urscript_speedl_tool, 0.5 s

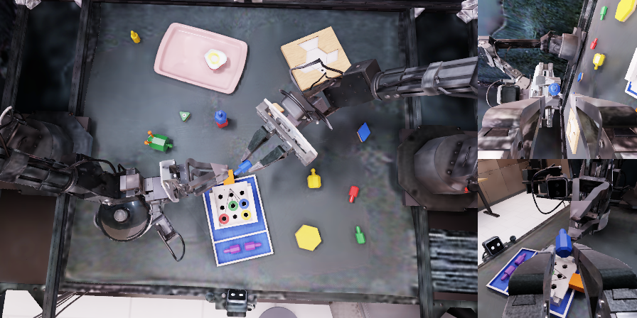R 21 566 80, -78 5 -62, -61 14 78, 16. L -32 566 60, 99 5 12, -2 98 -19, 29. Camera 708, 0 99 15, 100 0 0

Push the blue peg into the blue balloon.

speedl(in_tool([-0.008, -0.006, -0.031, 0.20, -0.13, 0.18]), a=5) # right
rq_move(251) # right
speedl(in_tool([0.079, -0.062, -0.082, 0.06, 0.24, -0.07]), a=5) # left
rq_move(146) # left
